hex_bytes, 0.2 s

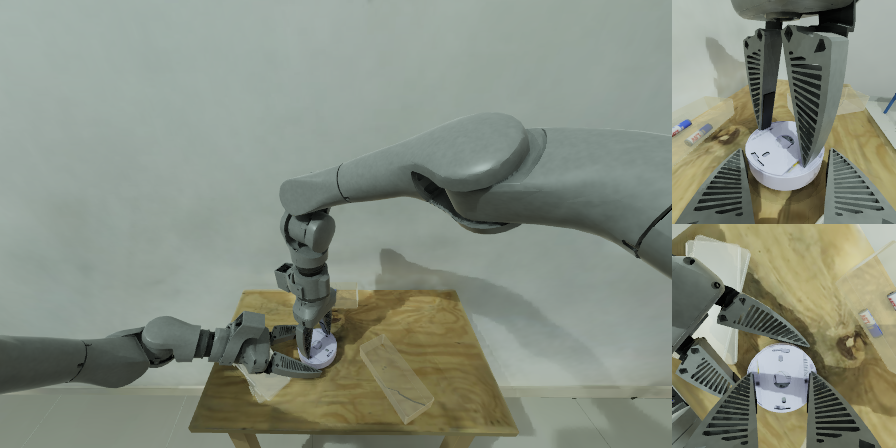R -58 602 411, 0 100 -1, 58 1 81, 70. L -68 634 406, 88 42 20, 22 0 -98, 107. Base. Camera 658, -1 54 84, 100 1 0

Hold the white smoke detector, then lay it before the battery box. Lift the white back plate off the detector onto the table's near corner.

80980A8128088178097708147EB8068198067FF29C800800800
